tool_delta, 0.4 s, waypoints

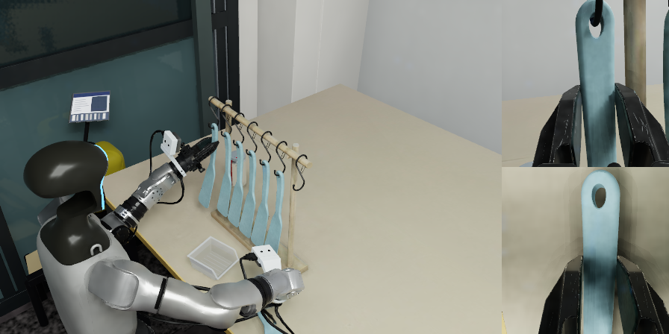R 10 938 793, -42 81 42, 88 24 41, 20. L -102 702 1135, 79 -41 45, 50 2 -86, 20. Camera 957, 0 57 82, 100 0 0

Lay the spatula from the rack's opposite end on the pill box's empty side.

R500499501501501500513 L511499484492468503480
